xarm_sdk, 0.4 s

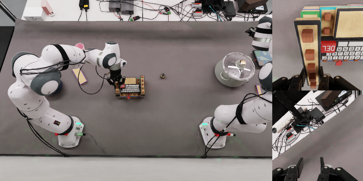R 626 -767 281, 74 0 -67, -39 -81 -43, 39. L 274 181 107, -50 -2 -87, 3 -100 0, 31. Camera -154 26 1214, 34 1 -94, 1 -100 -1
right.set_servo_cartesian([626.3, -767.2, 281.2, -147.2, -37.1, -47.1])
right.set_gripper_position(370)
left.set_servo_cartesian([274.0, 181.5, 107.0, 179.8, 29.8, 1.7])
left.set_gripper_position(302)

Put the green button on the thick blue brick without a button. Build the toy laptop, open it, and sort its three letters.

right.set_servo_cartesian([600.7, -818.2, 262.5, -138.0, -31.2, -57.6])
right.set_gripper_position(368)
left.set_servo_cartesian([272.7, 181.9, 102.4, 179.7, 29.9, 1.6])
left.set_gripper_position(0)
